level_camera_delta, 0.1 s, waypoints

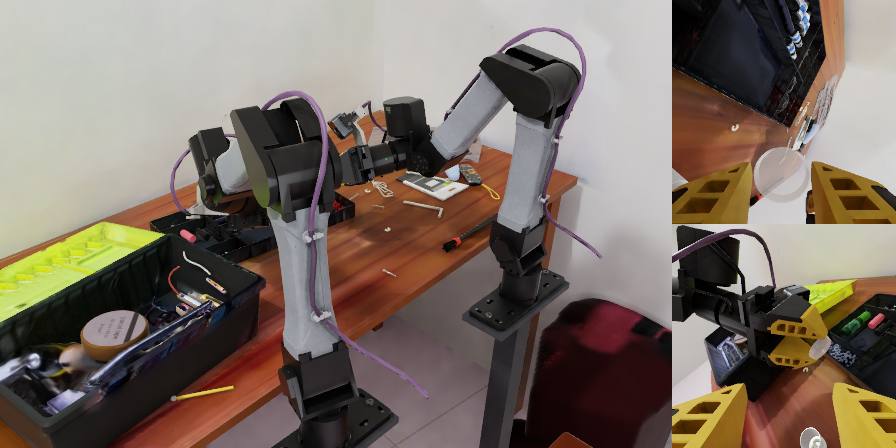R -31 556 1108, -95 11 -30, -21 48 85, 50. L -134 605 1092, 26 54 80, -3 -82 57, 32. Camera 733, 0 51 86, 100 0 0

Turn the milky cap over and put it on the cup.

R480475462500478514501 L524435464528513468496
